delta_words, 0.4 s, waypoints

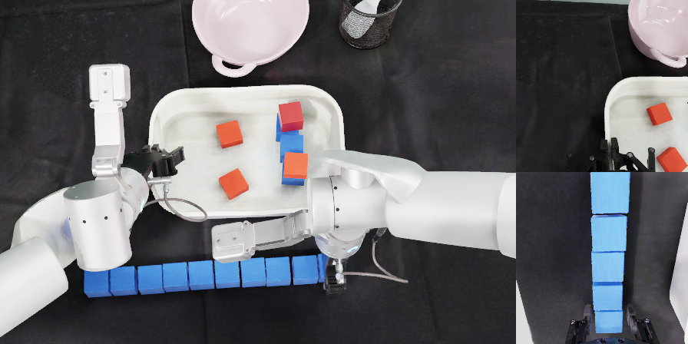R 94 1082 275, 0 100 0, -7 0 100, 44. L -142 1042 417, 10 76 64, 99 -15 2, 4. Camera 1110, 0 94 35, 100 0 0

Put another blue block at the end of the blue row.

R left 3 up 47 away 9 tipaway 1 ccw 11 tipright 1 open 1 L right 0 tipaway 0 close 4
